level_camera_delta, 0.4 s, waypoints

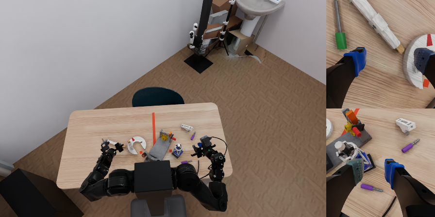R 190 1128 400, -45 64 62, 88 20 43, 30. L -330 1263 434, 6 78 62, 82 -39 41, 67. Camera 1334, -1 86 51, 100 1 0

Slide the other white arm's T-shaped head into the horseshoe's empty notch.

R500500500 L485513529466467497501
